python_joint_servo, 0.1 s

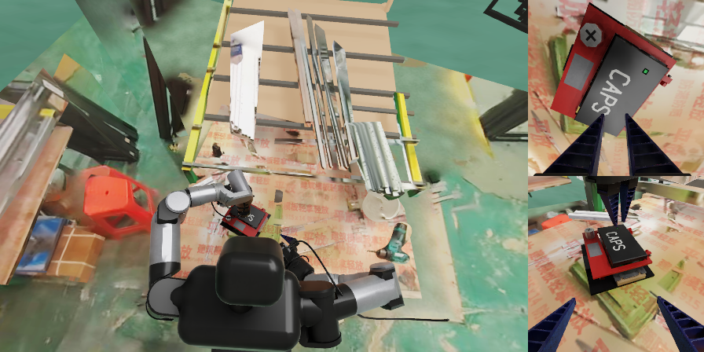R joints -32 -71 98 -129 66 44 18, 251 -98 132, 65 62 -43, 69 -72 1, 102. L joints -91 33 -90 -75 -87 -66 115, 404 38 132, -1 0 -100, 100 4 0, 28. Camera 10 -49 1379, 42 1 -91, 5 -100 1
right.servo_j([-0.566, -1.238, 1.713, -2.255, 1.149, 0.769, 0.308])
right.gripper.move(0.102)
left.servo_j([-1.587, 0.581, -1.578, -1.313, -1.515, -1.152, 2.001])
left.gripper.move(0.028)

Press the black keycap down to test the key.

right.gripper.move(0.103)
left.servo_j([-1.610, 0.599, -1.565, -1.336, -1.502, -1.171, 1.997])
left.gripper.move(0.031)
